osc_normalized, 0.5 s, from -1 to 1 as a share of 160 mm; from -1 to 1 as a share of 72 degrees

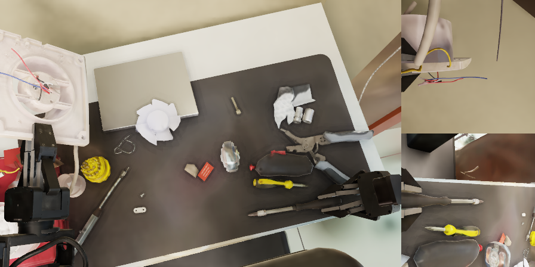R 156 -255 19, 2 74 -67, 100 -3 0, 20. L 330 210 257, 98 -16 8, -17 -77 62, 11. Camera 153 7 789, 24 -5 -97, -20 -98 0

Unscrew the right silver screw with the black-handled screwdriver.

[0.062, 0.081, 0.383, -0.006, -0.001, 0.001, 1.00, -0.001, 0.003, -0.003, 0.002, 0.001, 0.002, 1.00]
